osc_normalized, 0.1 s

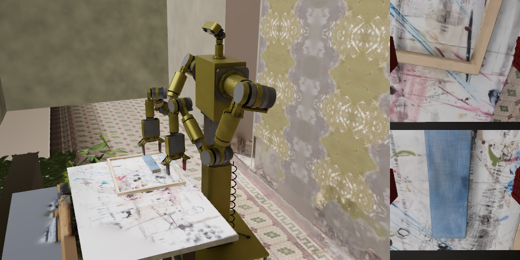R 358 -82 73, 0 0 -100, -99 -10 0, 83. L 278 150 56, -2 5 -100, -97 -23 1, 83. Base. Camera 674 1676 859, -29 -89 -34, -95 31 0

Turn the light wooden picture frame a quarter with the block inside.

[0.000, 0.000, 0.000, 0.000, 0.000, 0.000, -1.00, -0.065, -0.091, 0.006, -0.022, -0.007, -0.103, -1.00, 0.000, 0.000, 0.000]
